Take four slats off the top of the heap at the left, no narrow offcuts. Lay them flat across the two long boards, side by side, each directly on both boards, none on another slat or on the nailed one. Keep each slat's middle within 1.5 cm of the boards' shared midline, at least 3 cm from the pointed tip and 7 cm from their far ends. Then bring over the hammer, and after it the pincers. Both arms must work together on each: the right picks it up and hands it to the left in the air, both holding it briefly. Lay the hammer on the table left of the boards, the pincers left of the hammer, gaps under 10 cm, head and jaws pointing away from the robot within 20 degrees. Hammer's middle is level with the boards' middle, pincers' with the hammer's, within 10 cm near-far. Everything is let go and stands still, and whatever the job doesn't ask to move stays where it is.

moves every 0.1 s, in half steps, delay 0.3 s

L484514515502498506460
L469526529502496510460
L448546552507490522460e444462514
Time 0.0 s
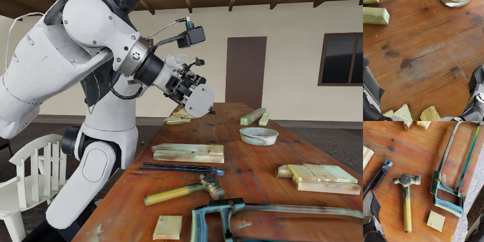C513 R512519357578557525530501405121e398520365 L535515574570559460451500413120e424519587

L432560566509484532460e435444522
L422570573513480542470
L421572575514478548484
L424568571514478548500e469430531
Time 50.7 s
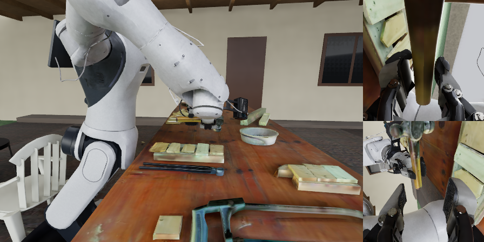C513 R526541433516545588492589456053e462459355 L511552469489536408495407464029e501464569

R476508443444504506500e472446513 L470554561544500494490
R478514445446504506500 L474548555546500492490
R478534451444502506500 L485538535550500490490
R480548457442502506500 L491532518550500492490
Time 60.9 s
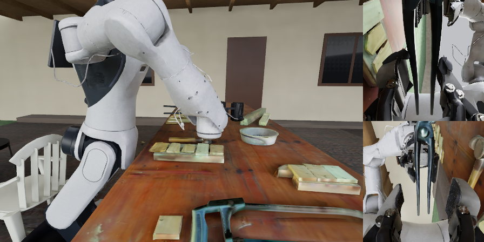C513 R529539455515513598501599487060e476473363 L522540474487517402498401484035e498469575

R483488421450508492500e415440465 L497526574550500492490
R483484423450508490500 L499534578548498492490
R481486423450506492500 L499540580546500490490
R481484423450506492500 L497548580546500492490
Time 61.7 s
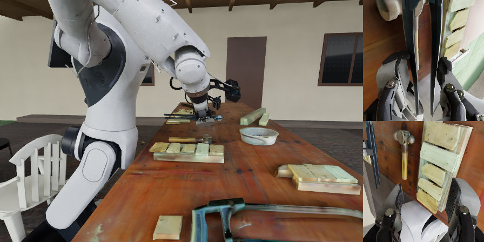C513 R521538421528573562504564423060e447446352 L521555503493577437489436424035e490445577

R488492456484502497500 L495552542550500492490
R493498476492502500500 L495550520550502494490
R498500490 L494552510552502494490
L496544498536504495490
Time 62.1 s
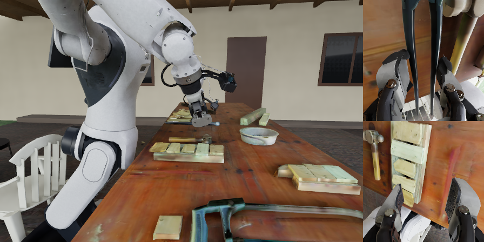C513 R518536407532584543504544411060e437441352 L521566516499595468488468406035e493441570

L498540498520504497490
L500532504510500498490
L500526502
L500516504
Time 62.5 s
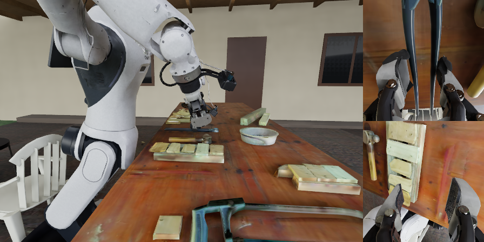C513 R517536406533585541503543410060e436440352 L520576518503600497486497401035e501443555

L502510504e502512508
L504506504e500508508
L502502504
hold
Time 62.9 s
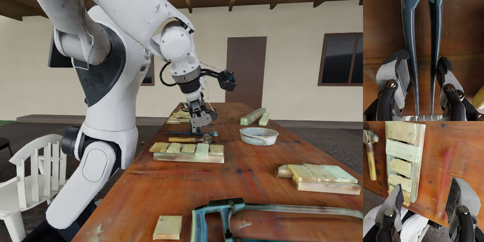C513 R517536405533585541503542409060e436440352 L520580518503600499486500401035e504446553

hold
hold
L502500502500500500524
L502498502500500500524
L500486500500500500520
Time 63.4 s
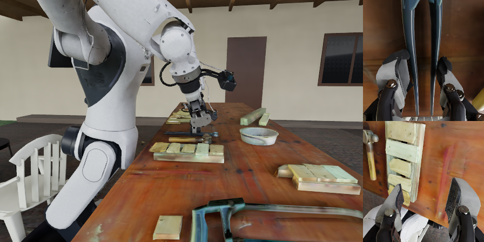C513 R517536405533585541503542409060e436440352 L520581518503600499486500401035e504447554

L498476500500500500505
L498450502
L498428502
L500410512500502494500
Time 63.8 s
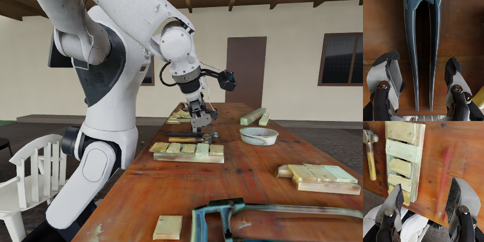C513 R517536405533585541503542409060e436440352 L521579518504600499486500401058e503445554

L501406522498504488500
L499410542498506486500e424438567
L502416554497506484500e414448573
L500430570495504482500
